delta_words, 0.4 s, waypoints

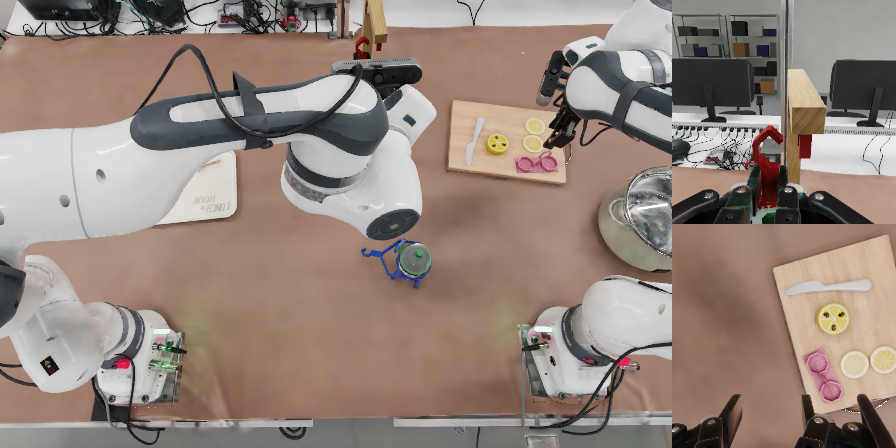R 481 778 509, -1 100 0, 39 0 92, 50. L 40 549 509, -8 23 97, 100 0 8, 14. Camera 1045, -1 93 36, 100 1 0

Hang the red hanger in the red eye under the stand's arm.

R right 0 tipaway 0 close 1 L left 5 up 2 tipaway 0 close 14
